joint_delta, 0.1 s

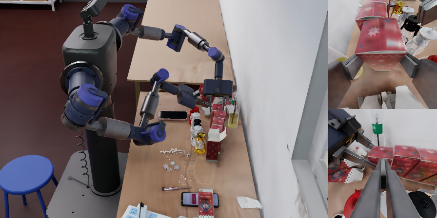R joints 145 -111 -143 -69 -20 87 62, 494 150 155, 86 13 -50, 14 -99 -1, 0. L joints 29 44 -19 -81 -115 49 62, 554 183 107, -1 -77 -63, -100 1 0, 59. Camera 448 -1558 1290, -9 82 -56, 99 11 0

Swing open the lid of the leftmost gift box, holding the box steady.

R496502483520501485522500 L500500501496500502497489
